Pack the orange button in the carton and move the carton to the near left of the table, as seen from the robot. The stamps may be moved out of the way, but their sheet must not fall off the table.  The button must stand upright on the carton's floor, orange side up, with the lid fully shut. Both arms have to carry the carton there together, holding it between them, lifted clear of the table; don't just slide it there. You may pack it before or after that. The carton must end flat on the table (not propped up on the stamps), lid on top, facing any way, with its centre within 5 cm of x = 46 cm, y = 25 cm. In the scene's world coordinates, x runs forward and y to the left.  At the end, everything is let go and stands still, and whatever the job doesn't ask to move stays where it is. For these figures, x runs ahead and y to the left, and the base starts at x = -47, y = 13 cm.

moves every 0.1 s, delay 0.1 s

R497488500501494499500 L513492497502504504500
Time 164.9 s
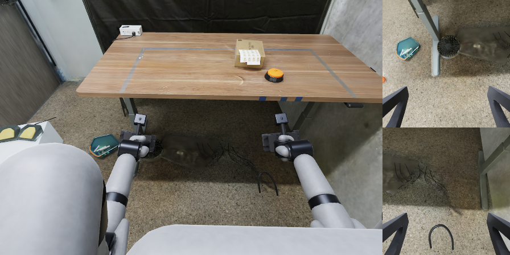C546 R594657383517565574598478497089e579605265 L447659386488566575597522497089e456605268

R495479498501488497500 L525485494503508507500
R496478498501488497500 L527486493503508507500
R497478497500487497500 L524488489502508508495
R492474496500484497500 L530484488503509511495
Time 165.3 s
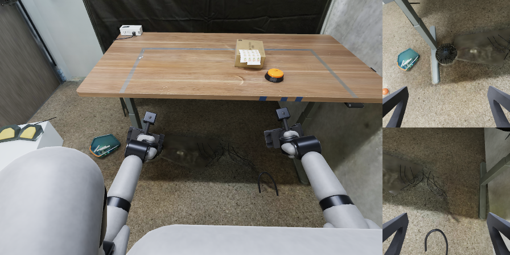C546 R592648384509562578596475509089e584603263 L457653384490561579595529489088e456606264

R493470497501483496500 L535480489504510510494e501505484
R494473497501484496500 L532483489503510509500e503505486
R495482496500488497500 L524490491502508506500
R494478498501486497500 L530487491502509507500
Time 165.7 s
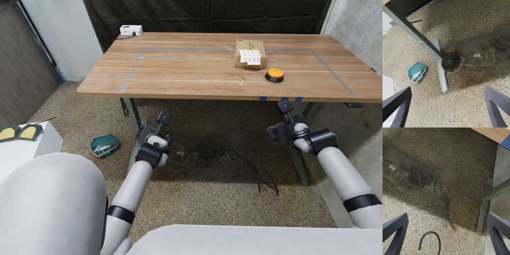C546 R590637383495561579591470528089e594598260 L469645381492554584588543480082e455607260

R491471498501483497500 L534483489503510510500
R493466500502481496500 L539477489504512511494
R494466502502482496500 L536477491505511512494e496498497
R497473502502484496500 L530476493505510511494e498498499
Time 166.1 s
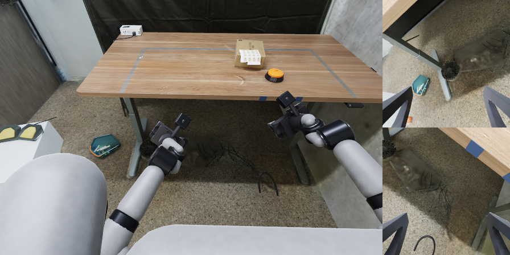C546 R586626383479560577581466548089e603591259 L483638376498550587578555470078e452607258

R495477502502485496500 L532479493504510509500
R497484501501488497500 L526485494502508507500
R497484502501488497500 L522484496503508507500
R495482503501487497500 L525481495504509508500
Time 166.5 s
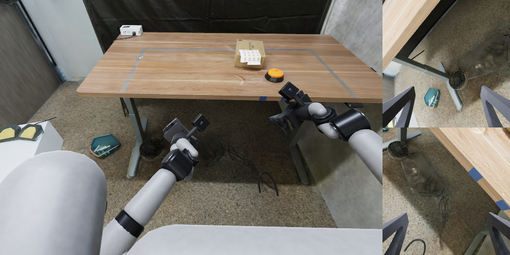C546 R582616384465559573566460564089e609584261 L496630373504544590566566465074e451605259

R497486504501489497500 L524483495503508508500e499497506
R496487506501489497493 L524484495503507508494e500497507
R492489506500487497493 L526483494503508508494
R494491506500489497500 L528483494502509506500
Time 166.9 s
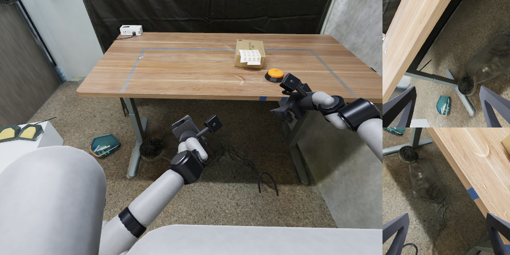C546 R579610387454559567553457574082e611579265 L508623369510540591554575462068e450603263

R495490509501489497494 L523482496503508507500
R492495510501487496494 L525482496504508509500
R492497509501489497500 L525485495503508507500
R490494510501488498495 L523487496502507508494
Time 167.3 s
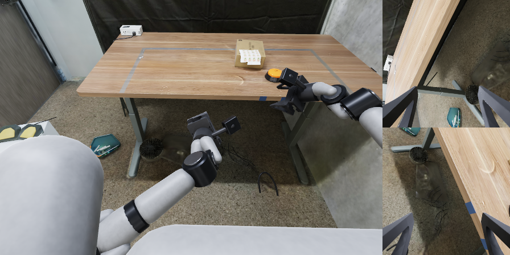C546 R577606390448560561540454579076e610576270 L517617367516536592544581460068e449600268

R491496511501488498495 L522487497502507509494
R492498511501489497500 L526486496502508507500
R494498506501494498500 L513491499502504504500
R495499504500495499494 L508494500501503504500
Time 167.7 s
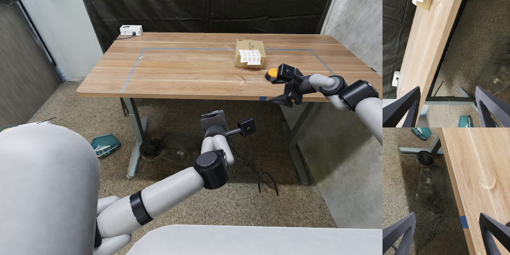C546 R574604394441560554526451583072e607573277 L526610365521534592532586461062e449596275

R495501504500494499494 L510497498500503505500
R495503504499494499500 L512494498501504504500
R495501503499495499500 L509494499501503503500
R496501502500496499500 L507497499500502503500
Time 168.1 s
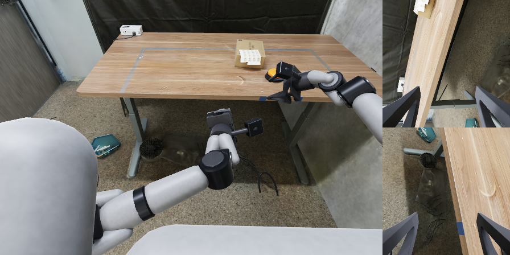C546 R573603396438561550519450585066e605572280 L530608363524533591527588461062e450594278

R497502502500497499500 L507499499500502503500
R497503501499497499500 L506498499500502503500
R497504501499496499500 L505498499500502503500
R497503502500496499500 L506498499500502503500
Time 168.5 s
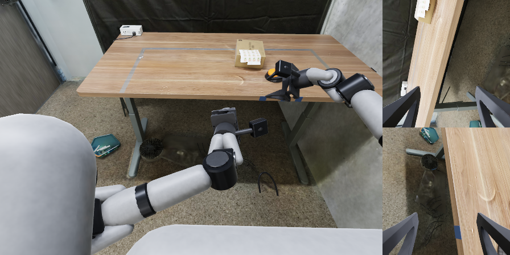C546 R572602397436561547515449585066e603571283 L533607362525533591523589461062e450592280

R498503501 L503500500
R499503499 L501502500
R500504498 L499503501
R500504498 L499503501
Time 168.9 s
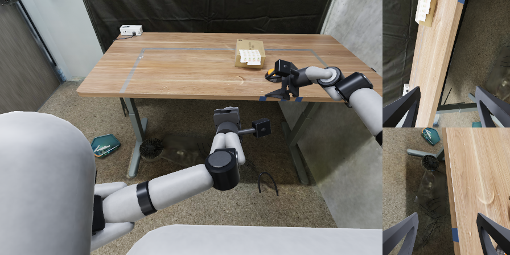C546 R571602398436561547513449585066e603571284 L534606362526533591522590461062e451592281

R500504498 L499503501
R500504499
R500503499
R500502499
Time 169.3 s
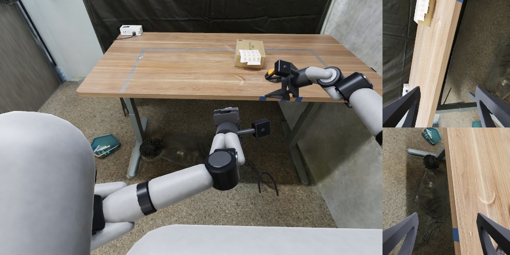C546 R571603398436561546513449585066e603571284 L534607362526534591521589461062e451592281

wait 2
B505499499
B510497499
B514496498
B517494498
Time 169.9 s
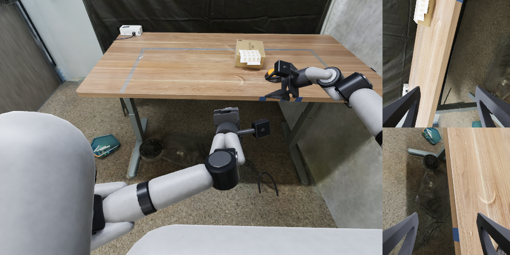C546 R572603399436561546513449585066e603571285 L534607363526534591521589461062e451592282

B518494498
B519494498
B519494499
B519494499
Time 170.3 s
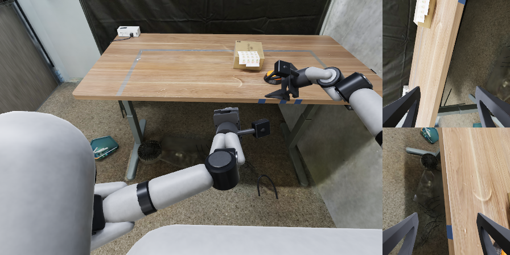C546 R568600397436561547513449585066e598568283 L530604362526534590521589461062e447589281

B519493499
B518493498
B518493498
B518494498
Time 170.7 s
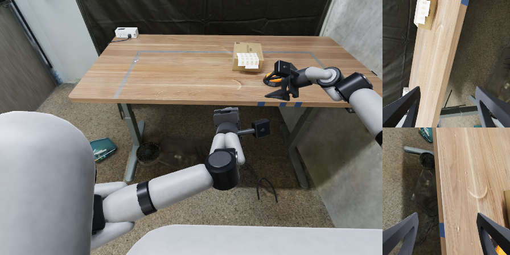C546 R568597402436561546512449585066e600565289 L531601367525534591521589461062e448586284

B518494498
B519494499
B519494499
B519493498
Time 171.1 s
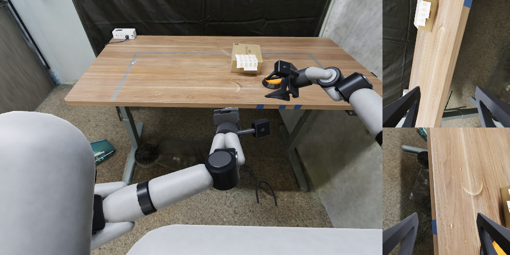C546 R569602400436561546512449585066e601570287 L532606364525534591521589461062e449591282

B519493498
B518493498
B518494498
B518494499
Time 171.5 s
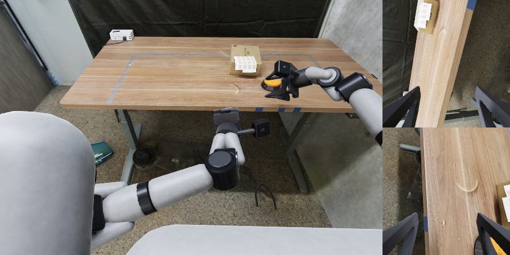C546 R569599398436561546512449585066e601568285 L532603362525534591522589461062e449588280

B518494499
B519494499
B519494498
B519494498
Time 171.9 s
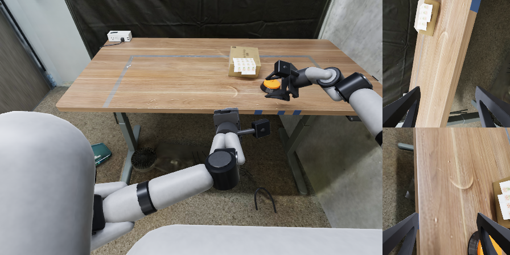C546 R569602396436561546512449585066e601570283 L532605360525534591521589461062e449590278

B519493498
B518493499
B518493499
B518494498
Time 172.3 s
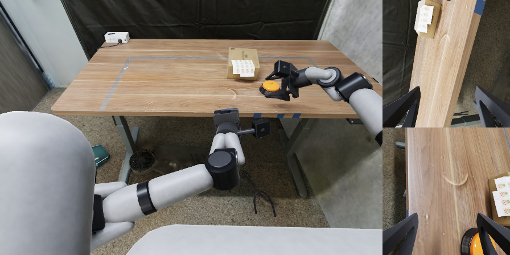C547 R566604398435561545512449585066e598572285 L529607363525534591522589461062e447592280

B518494498
B519494498
B519494498
B519493499
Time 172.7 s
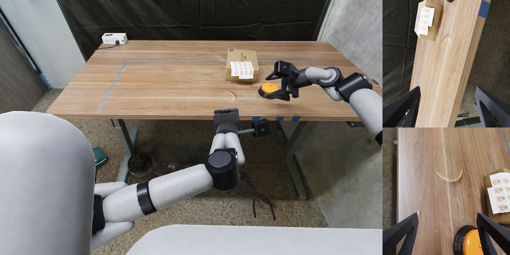C546 R572596397436561546512449585066e604564284 L534600361525534591522589461062e452585279

B519493499
B518493499
B518494498
B518494498
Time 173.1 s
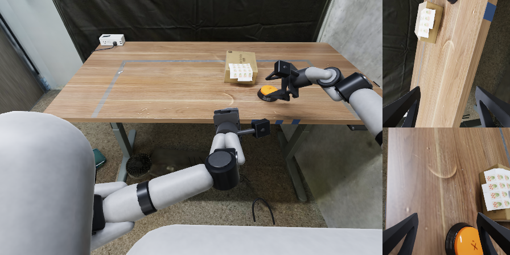C546 R567601395436561546512449585066e599569282 L530604360525534591521589461062e447589278

B519494498
B519494498
B519494499
B519494499
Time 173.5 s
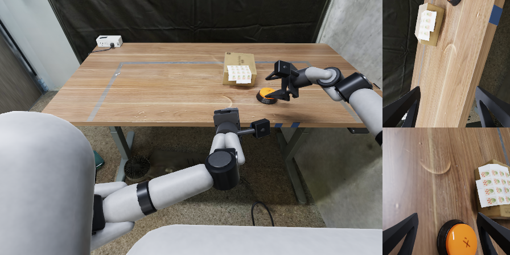C546 R568600400436561546512449585066e600568287 L531603364525534591522589461062e448588282

B518493498
B518493498
B518493498
B519494498
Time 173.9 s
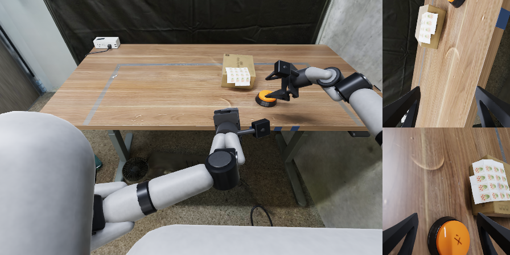C546 R566602402435561545511449585066e599570289 L529606366524534591522589461062e447591283

B519494499
B519494499
B519494498
B518494498
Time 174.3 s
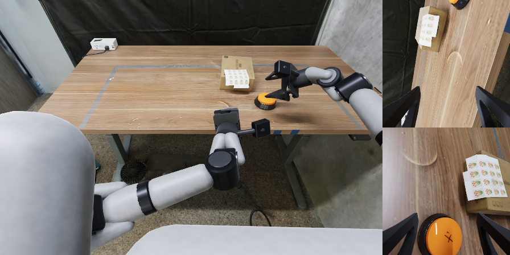C546 R568602398436561546512449585066e600570285 L531606363525534591522589461062e449590280

B518494498
B518493498
B518493499
B519493499
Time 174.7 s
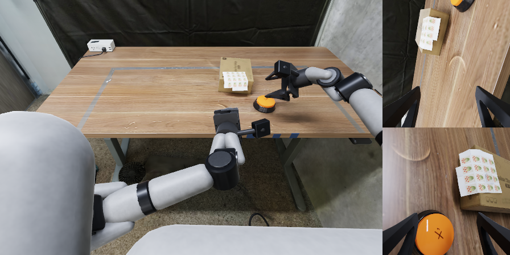C546 R570601399435561545511449585066e603569286 L533605363524534591522589461062e451590280

B519494498
B519494498
B519494498
B518494498
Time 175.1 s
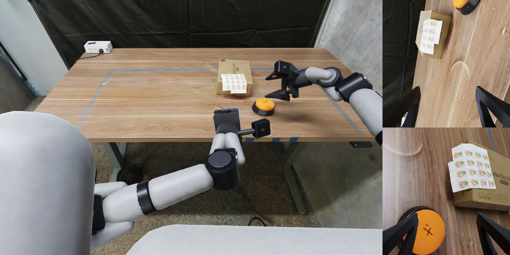C547 R569602396435561545511449585066e602570283 L532606361524534591522589461062e450591277

B518494499
B518494499
B518493499
B519493498
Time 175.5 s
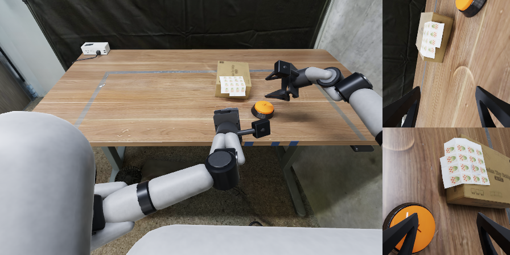C547 R567601397436561546512449585066e600570284 L530605362525534591521589461062e448590279

B519493498
B519494498
B519494498
B518494498
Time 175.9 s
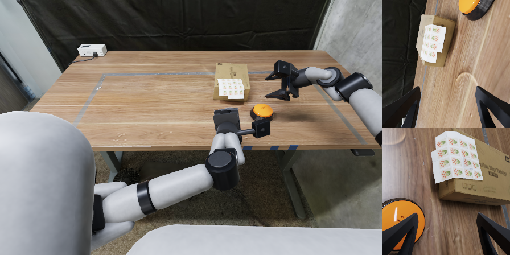C547 R568602395436561546512449585066e600570281 L531606359525534591521589461062e448591277

B518494499
B518494499
B518494498
B519493498
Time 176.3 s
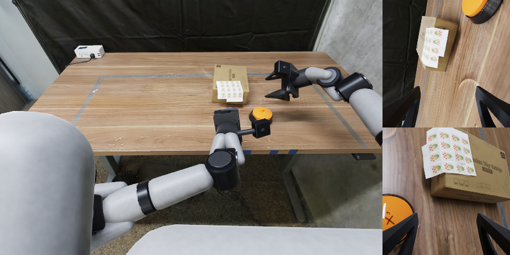C547 R573604398435561546512449585066e605572285 L536608362525534591522589461062e453592280

B519493498
B519493499
B519494499
B518494498
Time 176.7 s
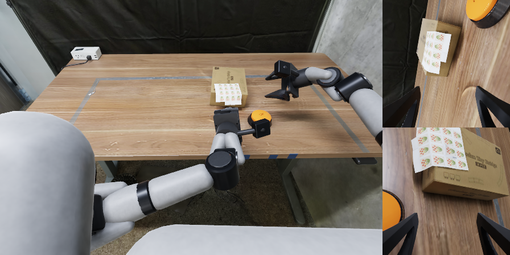C546 R568602399435561545512449585066e601570286 L531606363525534591522589461062e449591281

B518494498
B518494498
B518494498
B519494499
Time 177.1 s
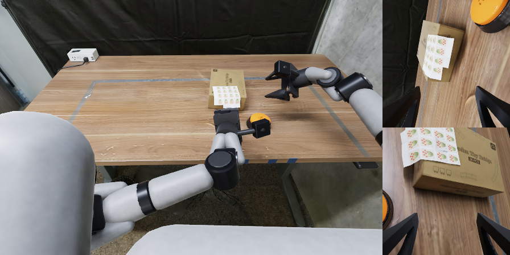C546 R573603401435561545511449585066e606571288 L536607365524534591522589461062e455592282

B519494499
B519493498
B519493498
B518493498
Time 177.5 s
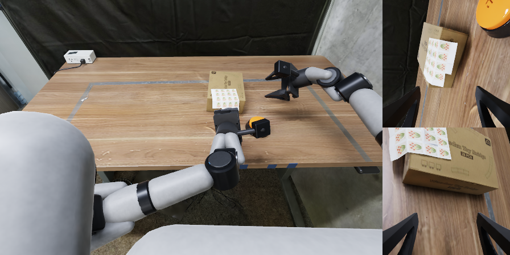C547 R569605399436561547513449585066e600573285 L531609364526534590521589461062e448593283

B518494499
B518494499
B518494498
B514495499
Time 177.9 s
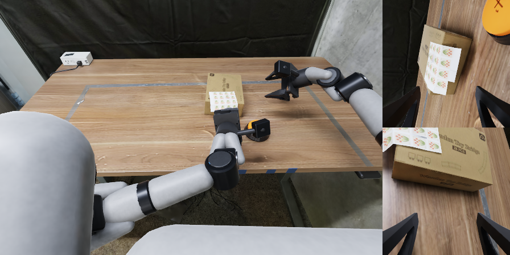C546 R571601397436561546512449585066e603569283 L534604361525534591522589461062e451589279

B509497499
B505498499
hold
hold
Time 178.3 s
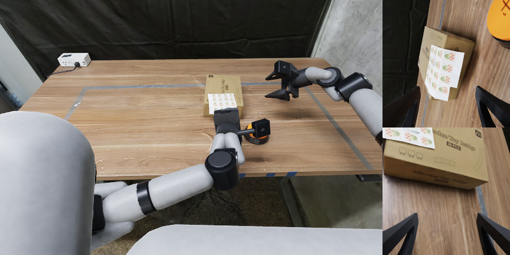C547 R571605394435561545511449585066e604573281 L534608358524534591522589461062e453593276

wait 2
L499506513502502506500
L498512525503503513500
L498514532504504517500
L500509533505505516500
